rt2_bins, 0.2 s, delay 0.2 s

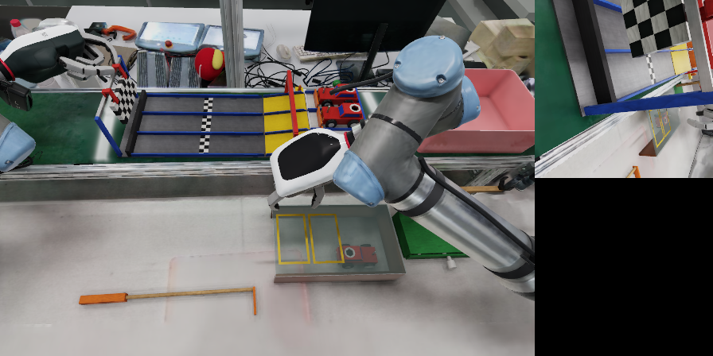R 476 -144 226, -27 -11 -95, 9 98 -15, 73, tips -18 96 200, -15 181 200, -17 126 121, -38 126 106, -58 118 91. L 789 269 360, -18 -96 -22, 98 -18 -3, 12, tips 9 121 188, 5 148 191, 8 123 121, 30 123 107, 51 116 93. Camera 183 -26 823, 52 -8 -85, -7 -100 5

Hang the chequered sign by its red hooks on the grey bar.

0 128 128 128 128 128 128 37 128 128 128 128 128 128 128 128 128 128 128 128 128 128 128 128 132 128 128 128 128 255 128 128 128 128 128 128 128 128 128 128 128 128 128 128 128
